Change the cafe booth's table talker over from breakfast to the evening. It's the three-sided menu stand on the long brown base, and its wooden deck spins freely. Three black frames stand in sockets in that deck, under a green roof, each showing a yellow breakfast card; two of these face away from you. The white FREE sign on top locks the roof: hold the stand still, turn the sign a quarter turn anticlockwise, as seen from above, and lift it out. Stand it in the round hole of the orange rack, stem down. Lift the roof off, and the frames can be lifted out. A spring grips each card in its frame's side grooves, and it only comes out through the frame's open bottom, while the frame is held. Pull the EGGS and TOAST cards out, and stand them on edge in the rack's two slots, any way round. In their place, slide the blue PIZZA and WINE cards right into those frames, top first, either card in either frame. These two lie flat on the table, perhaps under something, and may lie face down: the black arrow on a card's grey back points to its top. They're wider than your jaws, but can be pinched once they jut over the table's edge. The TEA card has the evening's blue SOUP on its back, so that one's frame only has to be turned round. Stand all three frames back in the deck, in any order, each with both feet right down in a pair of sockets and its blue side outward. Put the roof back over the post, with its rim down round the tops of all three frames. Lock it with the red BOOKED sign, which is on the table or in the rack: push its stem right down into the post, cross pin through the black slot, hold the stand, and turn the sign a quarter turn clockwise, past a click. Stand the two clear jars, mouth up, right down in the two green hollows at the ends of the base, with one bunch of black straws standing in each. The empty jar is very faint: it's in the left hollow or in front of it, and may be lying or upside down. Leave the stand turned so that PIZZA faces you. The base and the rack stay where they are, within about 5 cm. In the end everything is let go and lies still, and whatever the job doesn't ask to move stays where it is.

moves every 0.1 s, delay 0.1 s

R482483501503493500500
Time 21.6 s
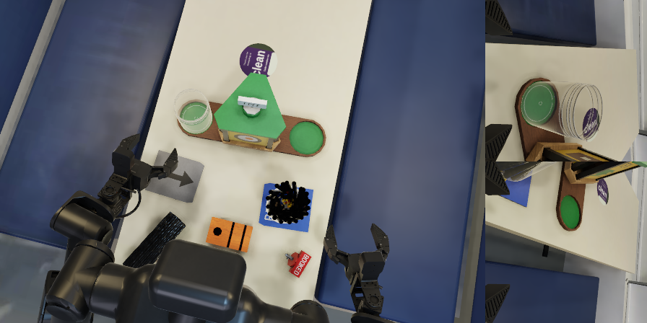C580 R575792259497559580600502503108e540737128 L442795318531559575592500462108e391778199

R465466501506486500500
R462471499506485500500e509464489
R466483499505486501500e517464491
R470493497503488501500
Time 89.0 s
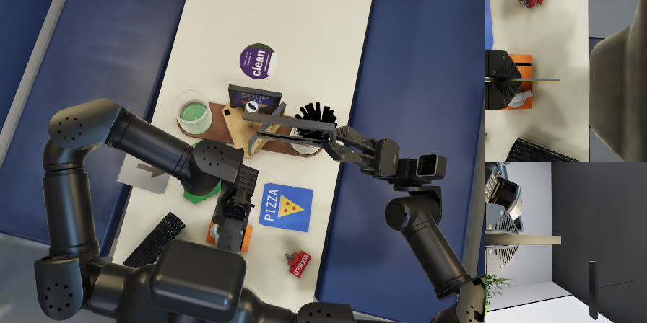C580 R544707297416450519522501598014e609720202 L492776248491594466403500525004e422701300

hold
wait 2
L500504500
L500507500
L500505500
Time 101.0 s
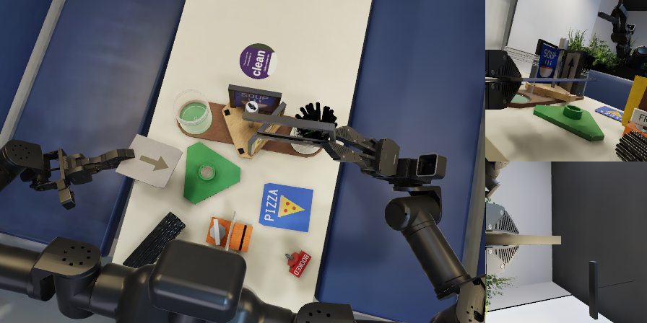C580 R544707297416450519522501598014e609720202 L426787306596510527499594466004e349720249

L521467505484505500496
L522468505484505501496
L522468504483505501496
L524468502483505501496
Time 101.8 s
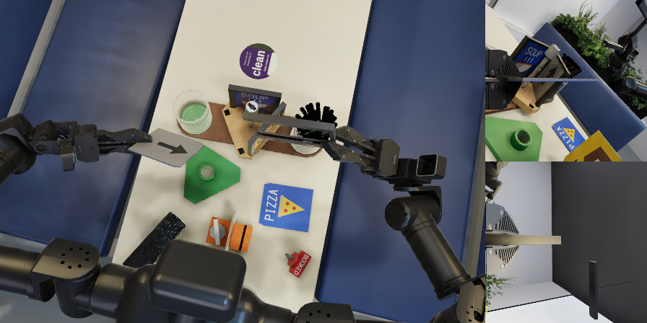C580 R544707297416450519522501598014e609720202 L443763310597525508489567426004e348718249

L526465501483503504496
L526464501484503504496
L526464501484503505496
L527462501484502506496
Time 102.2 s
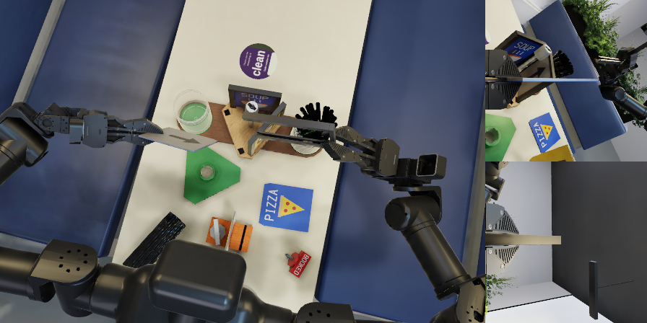C580 R544707297416450519522501598014e609720202 L453751311595532497483543412004e349716249

L527462502485502506496
L527462502485502506496
L527462503485501507496
L526461503486500508496
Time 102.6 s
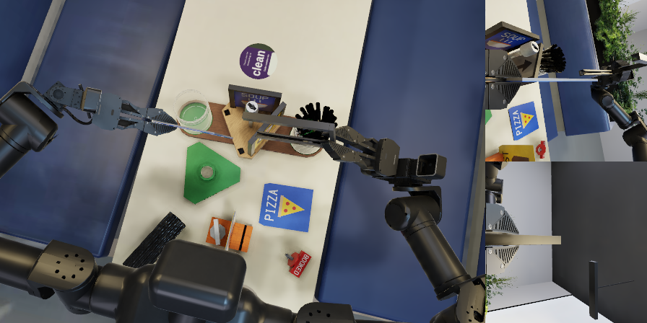C580 R544707297416450519522501598014e609720202 L464737312591540487478517404004e352717257

L526460503486500507496
L515474503493500503496
L504489502
L499500502
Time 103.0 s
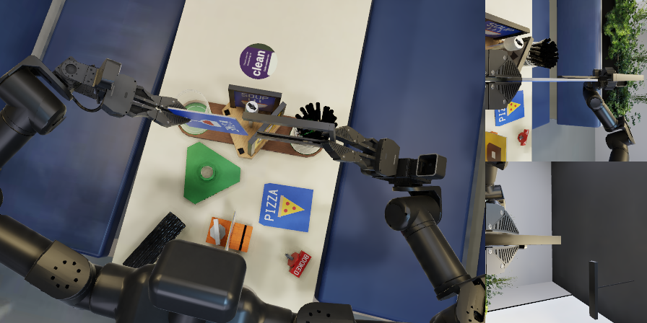C580 R544707297416450519522501598014e609720202 L472726313588544480477501403004e359718269

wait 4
R499500500 L500498501499500501496
R498501501 L501496501498499500496
R498501501 L501495501
R496501501 L502497501
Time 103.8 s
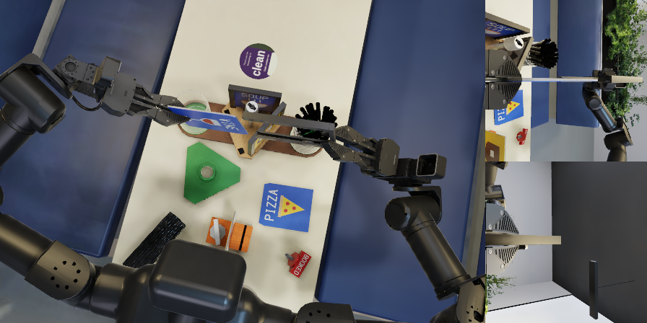C580 R544707297416450520522501597014e609720202 L472725313587544480478499403004e359718269

R494501501 L503497500
R493501501 L505497500
R494501500 L505497499
R494502500 L505497499
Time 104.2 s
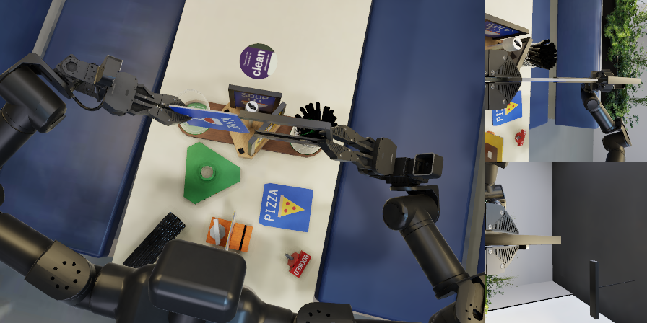C580 R543708297415450520523501597014e609721203 L473724313588544480478499402004e359718270

R494502501 L504498499
R494502501 L505498498
R493501501 L505498498
R493501501 L506498498
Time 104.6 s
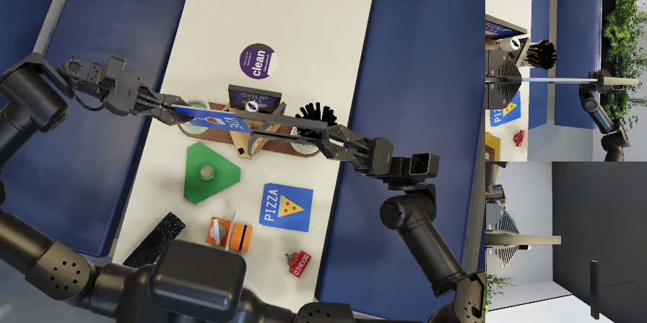C580 R541708298415450520523501597014e609721203 L475724313588544480478499402004e360718271

R493501500 L506497498
R494502500 L504498498
R496501500 L502498499
hold
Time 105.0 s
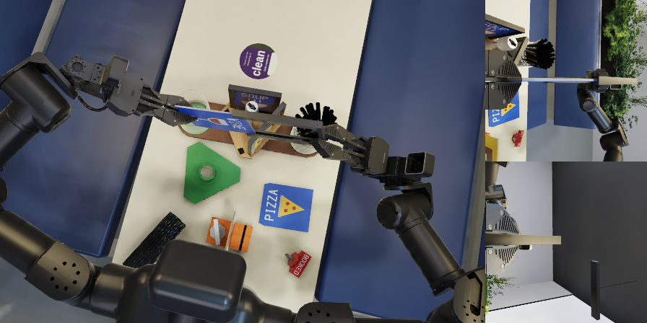C580 R539709298416450520522501597014e608722204 L476724313588544480478499402004e361718272

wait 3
R494501500 L504498498
R490502500 L508497497
R487503501 L511497496
R486503502 L512497497
